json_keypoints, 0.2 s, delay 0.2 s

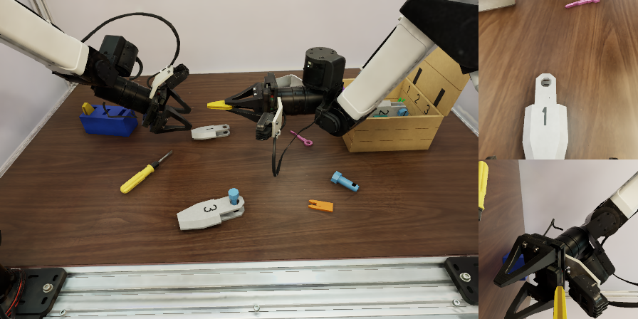R 317 31 135, -4 100 0, 0 0 100, 8. L 377 143 68, 12 -82 -55, -99 -15 0, 65. Camera -215 10 454, 75 1 -66, -1 -100 -3
{"right": {"points": [321.1, -88.5, 134.9, 316.7, 31.4, 120.8, 316.7, 31.5, 148.5]}, "left": {"points": [362.0, 241.4, 135.0, 335.0, 136.4, 68.4, 418.6, 148.9, 68.5]}}

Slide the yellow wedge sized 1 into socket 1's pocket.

{"right": {"points": [321.0, -88.5, 135.0, 316.7, 31.4, 124.7, 316.7, 31.5, 144.7]}, "left": {"points": [373.2, 200.2, 91.1, 348.8, 95.7, 22.7, 432.0, 110.0, 23.3]}}
